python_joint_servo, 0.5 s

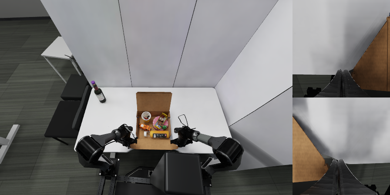R joints 43 91 -35 2 47 38, 142 -174 55, -12 -5 -99, 2 -100 5, 0. L joints -36 86 -30 -2 45 -33, 137 202 55, -13 5 -99, -2 -100 -5, 0. Camera -83 47 1022, 55 3 -84, 3 -100 -1
right.servo_j([0.744, 1.588, -0.617, 0.032, 0.821, 0.671])
right.gripper.move(0.000)
left.servo_j([-0.630, 1.502, -0.532, -0.029, 0.780, -0.574])
left.gripper.move(0.000)

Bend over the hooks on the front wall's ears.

right.servo_j([0.786, 1.634, -0.665, 0.057, 0.838, 0.715])
left.servo_j([-0.689, 1.534, -0.573, -0.040, 0.806, -0.641])
